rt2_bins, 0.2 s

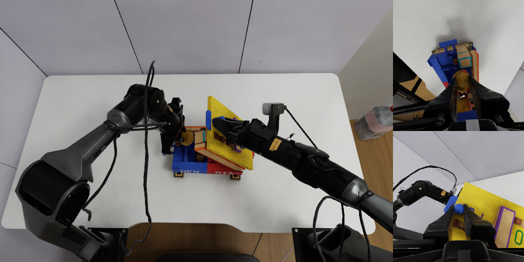R 277 -32 295, 57 79 -25, 40 -53 -75, 21. L 304 82 158, 0 -27 -96, 99 -15 5, 25. Camera 12 8 854, 40 3 -92, 0 -100 -4

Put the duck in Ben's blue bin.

0 128 128 128 128 128 128 255 125 129 127 128 131 131 255
